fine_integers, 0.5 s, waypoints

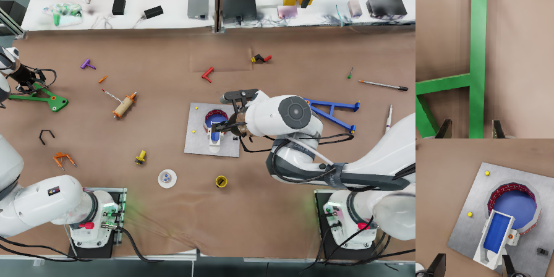R 271 -12 240, 28 38 -88, 29 -91 -30, 58. L 581 904 34, 0 2 -100, 86 -51 -1, 42. Camera -10 28 930, 33 2 -94, 0 -100 -3
27064,-1157,24032,-27236,-3331,-4734,5830,58068,90366,3352,-27091,-15497,-196,4156

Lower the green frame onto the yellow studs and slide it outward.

27065,-1161,24038,-27231,-3336,-4740,5890,58259,90171,1878,-27229,-15380,-228,4101
